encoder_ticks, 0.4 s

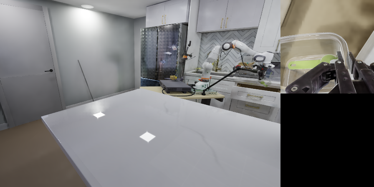R joints -20 21 -17 -100 19 119 -22, 546 -340 46, 7 16 -98, 39 90 17, 13. Camera -1255 -1826 404, 13 94 -31, 99 -14 0
1818,2291,1852,909,2270,3397,1792,13

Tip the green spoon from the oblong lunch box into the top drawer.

1813,2295,1855,915,2271,3392,1788,0
